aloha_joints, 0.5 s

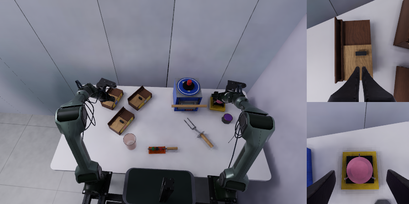R joints -7 115 -73 -3 16 4, 496 -373 109, 57 -8 -82, -16 -99 -1, 83. L joints 13 114 -76 -26 33 52, 468 338 102, 44 -17 -88, -37 -93 0, 4. Camera -146 17 981, 56 3 -83, 5 -100 0
[0.234, 1.984, -1.324, -0.455, 0.584, 0.901, 0.04, -0.124, 2.004, -1.271, -0.045, 0.276, 0.061, 0.83]

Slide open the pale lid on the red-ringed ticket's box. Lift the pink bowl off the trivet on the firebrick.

[0.207, 2.100, -1.365, -0.476, 0.515, 0.904, 0.03, -0.127, 2.123, -1.328, -0.046, 0.216, 0.056, 0.82]
